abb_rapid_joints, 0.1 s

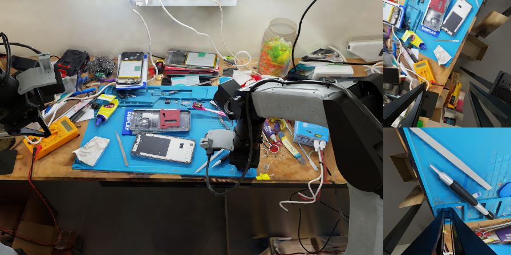R joints 31 114 76 -53 0 -48, 303 -127 17, 0 0 -100, 98 -20 0, 13. L joints 10 95 91 -82 19 75, 312 309 193, 13 -32 -94, -91 -40 1, 77. Camera -123 -5 703, 62 0 -78, 0 -100 -1
T_ROB_R: MoveAbsJ [31.0,113.7,76.0,-52.9,0.1,-47.6], vmax, fine, tool0;
T_ROB_R: g_MoveTo 13.4;
T_ROB_L: MoveAbsJ [10.1,94.9,91.0,-82.1,19.4,75.4], vmax, fine, tool0;
T_ROB_L: g_MoveTo 77.3;

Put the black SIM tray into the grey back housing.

T_ROB_R: MoveAbsJ [30.9,112.8,78.9,-57.2,0.0,-47.7], vmax, fine, tool0;
T_ROB_R: g_MoveTo 1.2;
T_ROB_L: g_MoveTo 78.2;
